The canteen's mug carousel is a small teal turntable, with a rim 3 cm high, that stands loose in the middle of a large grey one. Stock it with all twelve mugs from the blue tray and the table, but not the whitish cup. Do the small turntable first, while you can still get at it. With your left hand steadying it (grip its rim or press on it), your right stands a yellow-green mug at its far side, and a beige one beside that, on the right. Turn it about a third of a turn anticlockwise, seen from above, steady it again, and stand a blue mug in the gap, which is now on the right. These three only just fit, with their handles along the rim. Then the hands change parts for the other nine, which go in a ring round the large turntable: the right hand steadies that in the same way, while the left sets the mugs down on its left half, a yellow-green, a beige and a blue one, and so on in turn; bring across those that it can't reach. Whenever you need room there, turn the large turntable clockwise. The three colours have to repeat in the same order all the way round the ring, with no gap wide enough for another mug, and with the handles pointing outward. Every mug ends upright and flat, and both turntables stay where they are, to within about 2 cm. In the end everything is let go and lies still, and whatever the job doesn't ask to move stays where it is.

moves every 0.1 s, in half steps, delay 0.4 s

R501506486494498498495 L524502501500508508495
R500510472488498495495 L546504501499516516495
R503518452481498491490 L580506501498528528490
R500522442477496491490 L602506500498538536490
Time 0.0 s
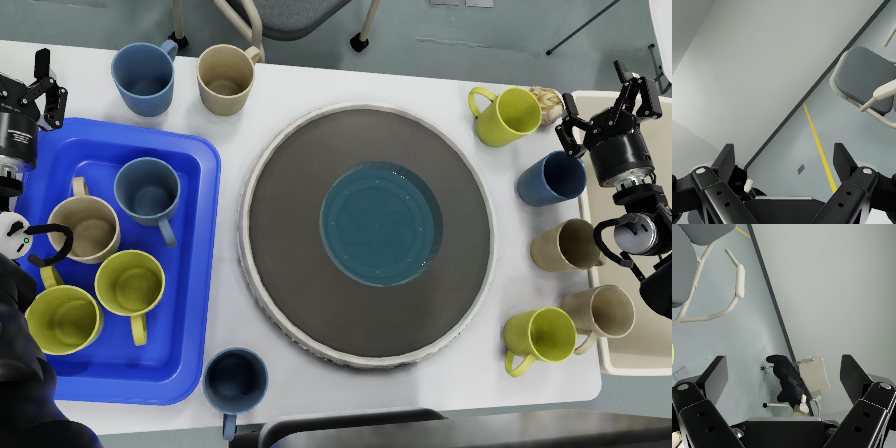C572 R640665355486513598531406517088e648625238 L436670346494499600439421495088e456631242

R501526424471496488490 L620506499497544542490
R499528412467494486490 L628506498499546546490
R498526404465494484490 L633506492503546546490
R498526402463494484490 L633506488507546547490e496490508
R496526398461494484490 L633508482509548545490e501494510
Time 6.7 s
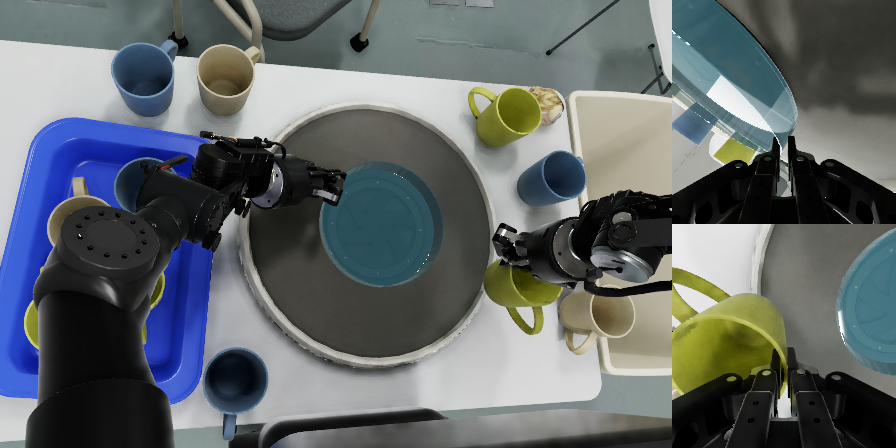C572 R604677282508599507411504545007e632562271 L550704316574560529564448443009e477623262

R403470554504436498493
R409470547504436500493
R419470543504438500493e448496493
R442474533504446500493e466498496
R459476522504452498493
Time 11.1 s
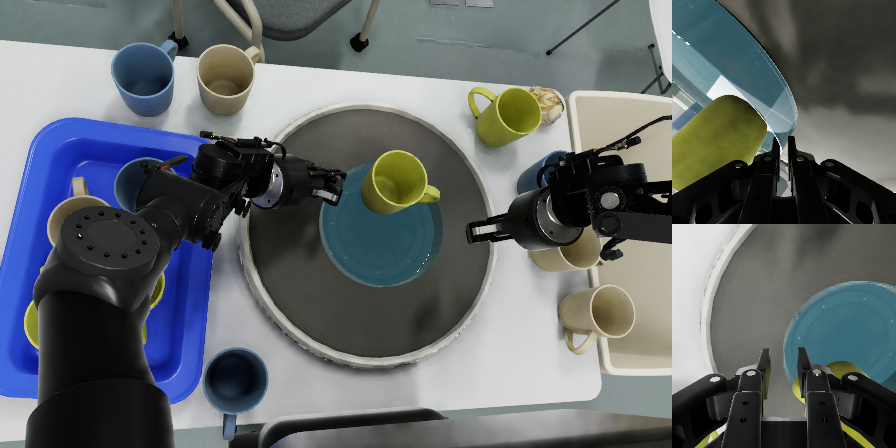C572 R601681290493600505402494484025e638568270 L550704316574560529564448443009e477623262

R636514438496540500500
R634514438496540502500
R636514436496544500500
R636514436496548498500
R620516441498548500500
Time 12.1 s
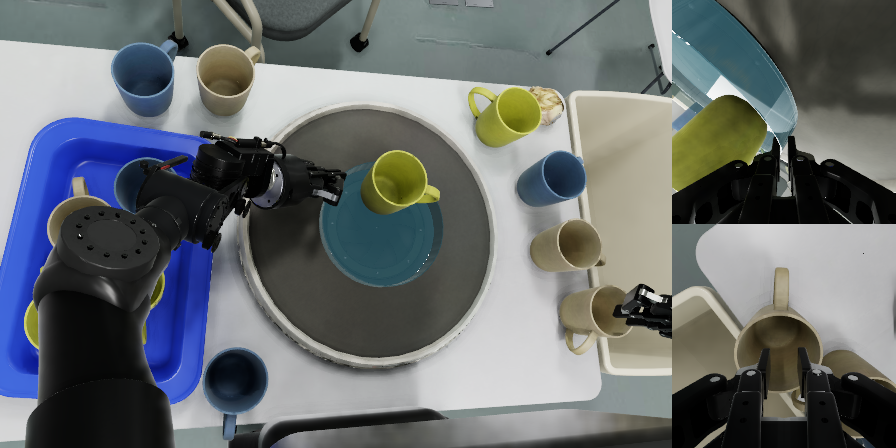C572 R666687261495600504415493553025e668565237 L550704316574560529564448443009e477623262

Re502502492
hold
hold
hold
hold
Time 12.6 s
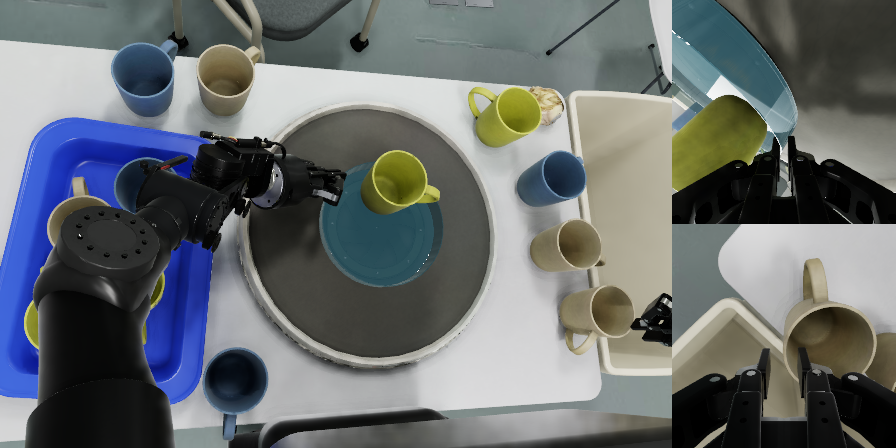C572 R673689257496600503425494566025e669567236 L550704316574560529564448443009e477623262

hold
hold
hold
hold
hold
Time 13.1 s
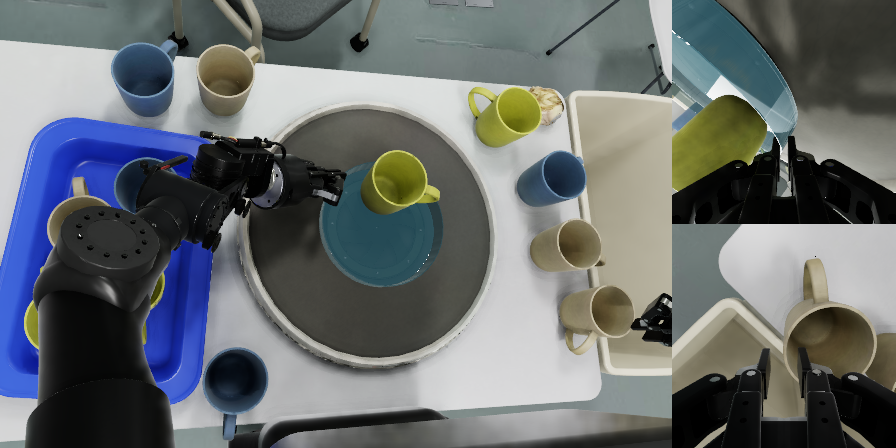C572 R673689257496600503425495566025e670567235 L550704316574560529564448443009e477623262

R500518500
R500534500
R498542498
R498542498
R498534498
R498528498
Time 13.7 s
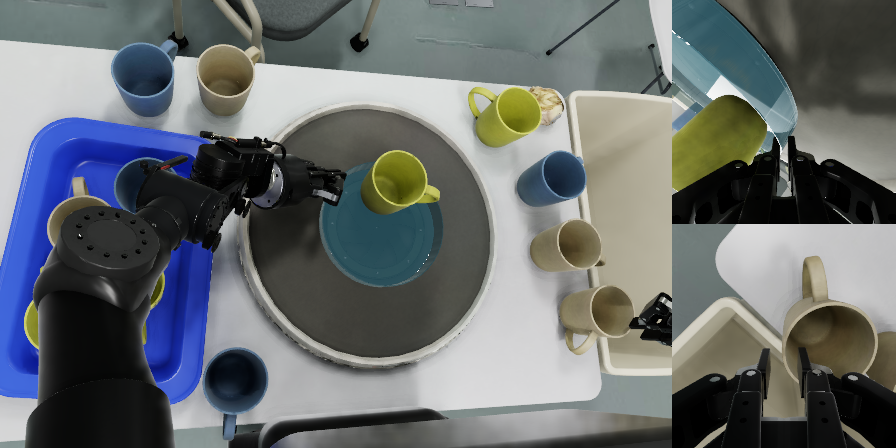C572 R673691258496600504426494567025e669568237 L550704316574560529564448443009e477623262

R498516500500498500475
R498506500500498502475
R498498502502500502486
R500498498500500500494
R500498500500500498494
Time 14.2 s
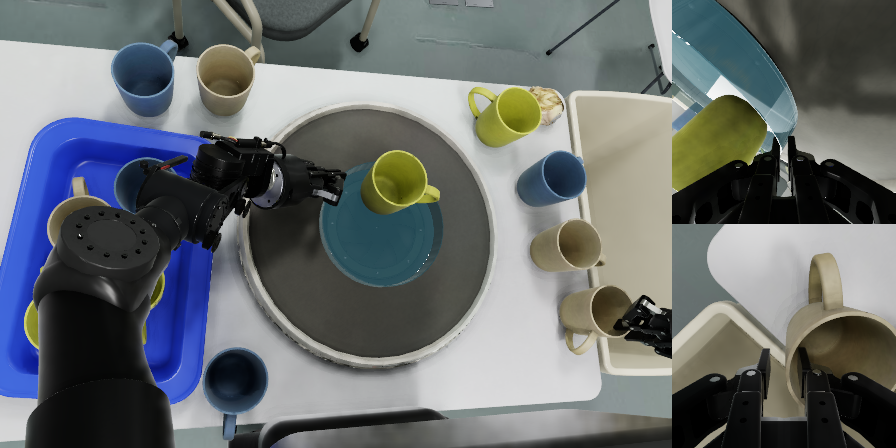C572 R673699257496600503425495566019e667575243 L550704316574560529564448443009e477623262

R500498502500500500494
hold
hold
hold
hold
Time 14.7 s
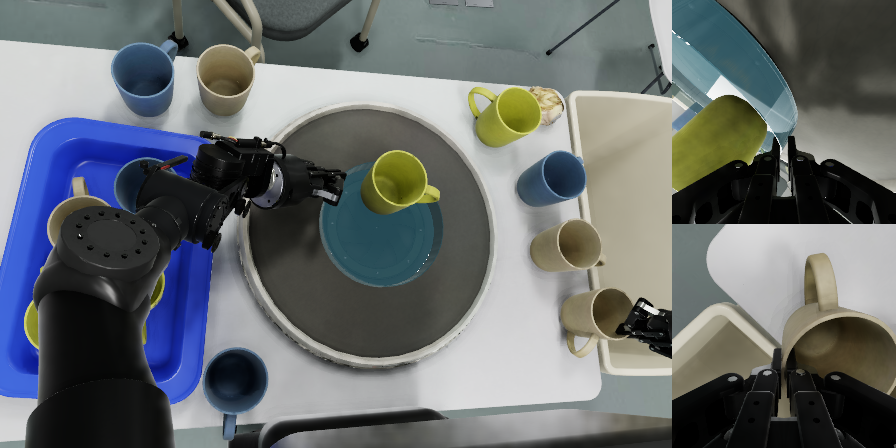C572 R673699257495600503425494566006e667575243 L550704316574560529564448443009e477623262

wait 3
R502476500
R500450500
R490430503
R476420507498502500494
R425438513
R380462525498502502494
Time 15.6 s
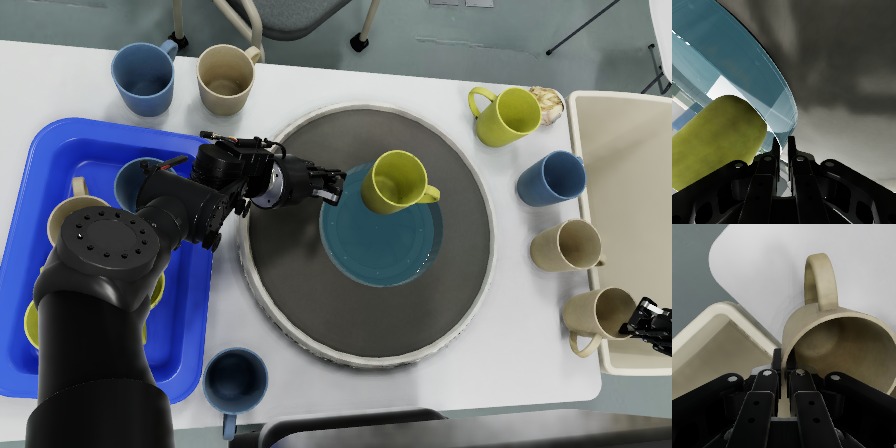C572 R673696257495600503425494566006e668573241 L550704316574560529564448443009e477623262

R356472531496500506494
R357472537
R359472544
R359470548500496504494
R361470550
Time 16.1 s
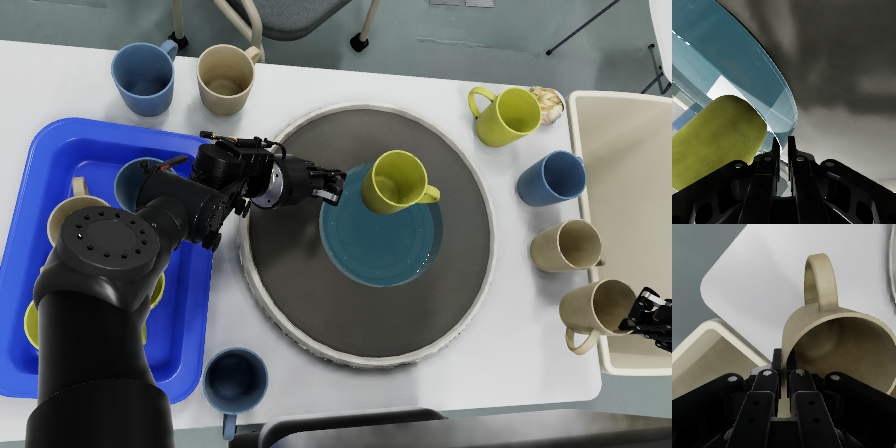C572 R657682259495600500427497568006e669564233 L550704316574560529564448443009e477623262

R365468548502498500494
R363466548
R363464548502496500494
R377464547504498498494e400476568
R391464540506500498494e399468554
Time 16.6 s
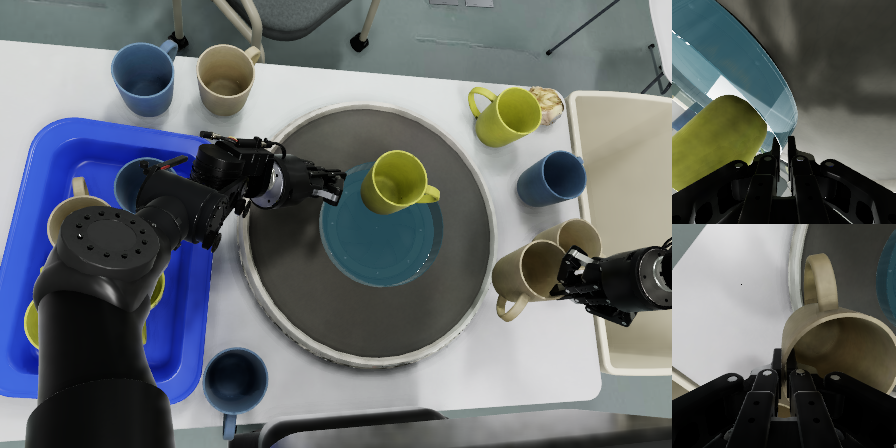C572 R619674272494600500429496570006e657563253 L550704316574560529564448443009e477623262

R424466531506498496494
R447470519504500498494
R476484507
R490494501e482486503
Re486488501
